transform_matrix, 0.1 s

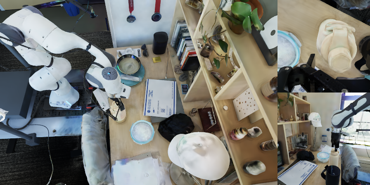R 384 -180 253, 0 1 -100, -45 90 1, 90. Camera 474 -630 1266, 4 45 -89, 100 -9 0
matrix: -0.895 -0.445 0.001 0.384 -0.445 0.895 0.012 -0.180 -0.006 0.010 -1.000 0.253; gripper: 0.090

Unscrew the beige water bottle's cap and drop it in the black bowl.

matrix: -0.896 -0.444 -0.002 0.380 -0.444 0.896 0.012 -0.179 -0.003 0.011 -1.000 0.226
